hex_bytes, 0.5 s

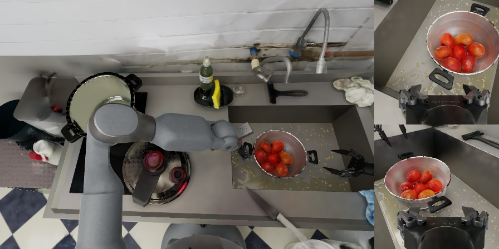R 552 917 242, -61 64 47, 61 0 80, 91. L 196 905 299, 42 89 16, 36 0 -93, 90. Camera 899, -6 91 42, 100 7 0

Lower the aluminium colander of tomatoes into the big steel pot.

7EB80786580A7F67FC1D77FF80D86A7FB7FB7FF1F3
